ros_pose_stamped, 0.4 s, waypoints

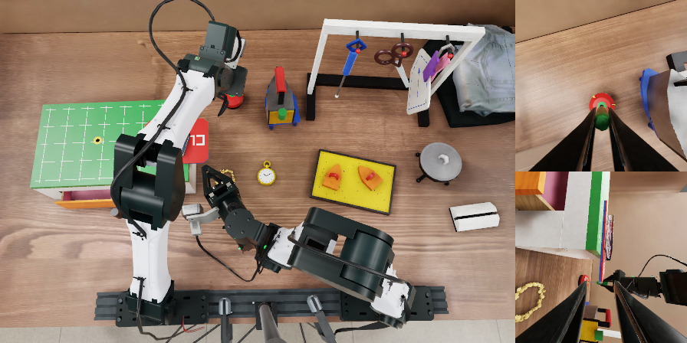R 287 143 114, 84 52 -11, 10 6 99, 35. L 534 95 108, 49 -14 -86, -28 -96 -1, 16. Camera 25 35 903, 32 0 -95, -2 -100 0
right_pose: {position: {x: 0.2865, y: 0.1433, z: 0.1144}, orientation: {x: 0.362, y: 0.653, z: 0.581, w: 0.324}}
right_gripper: {position: 0.0351}
left_pose: {position: {x: 0.5343, y: 0.0947, z: 0.1080}, orientation: {x: 0.954, y: -0.139, z: 0.262, w: 0.034}}
left_gripper: {position: 0.0162}

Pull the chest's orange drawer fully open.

right_gripper: {position: 0.0347}
left_pose: {position: {x: 0.5414, y: 0.0925, z: 0.0915}, orientation: {x: 0.954, y: -0.139, z: 0.263, w: 0.033}}
left_gripper: {position: 0.0000}
